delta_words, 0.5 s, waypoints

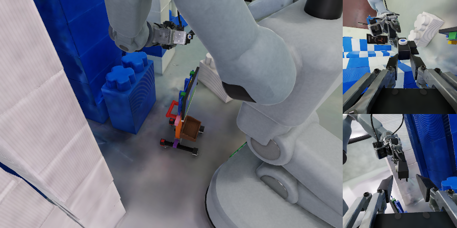R 91 439 823, -71 -10 -70, -69 29 66, 47. L 39 422 777, 50 44 75, -10 89 -45, 22. Camera 1000, 0 75 67, 100 0 0

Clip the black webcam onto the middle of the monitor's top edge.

R left 13 up 4 near 14 ccw 1 open 1 L right 0 close 22
